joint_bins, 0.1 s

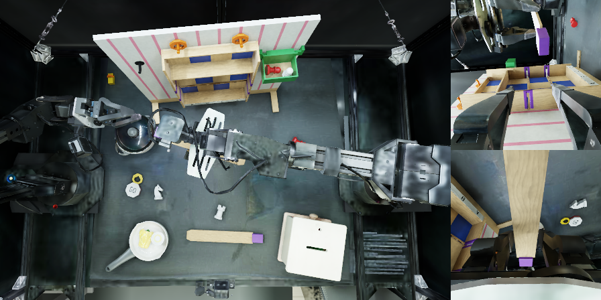R joints -10 18 -15 -4 58 10, 101 68 203, 14 45 -88, -95 31 0, 33. L joints 79 -9 62 -93 86 -127, 170 215 211, -12 -99 -1, 2 1 -100, 40. Camera 15 -2 855, 11 -1 -99, 0 -100 1

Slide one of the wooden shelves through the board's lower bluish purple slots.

127 130 124 127 131 128 0 128 128 128 128 128 128 174
